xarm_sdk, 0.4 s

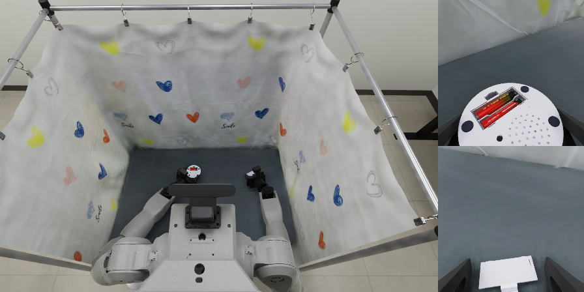R 539 -259 17, 81 31 -49, 34 -94 -4, 66. L 542 94 31, 75 -62 -25, -63 -78 2, 85. Camera -87 -35 1385, 52 -2 -86, -1 -100 2
right.set_servo_cartesian([539.3, -259.4, 17.0, -175.0, -60.3, 15.3])
right.set_gripper_position(620)
left.set_servo_cartesian([542.4, 94.4, 30.6, 175.1, -75.6, -34.4])
left.set_gripper_position(805)

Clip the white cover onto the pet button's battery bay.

right.set_servo_cartesian([538.2, -259.6, 9.3, -175.7, -59.8, 15.8])
right.set_gripper_position(414)
left.set_servo_cartesian([542.5, 94.2, 32.8, 175.2, -75.6, -34.4])
left.set_gripper_position(423)
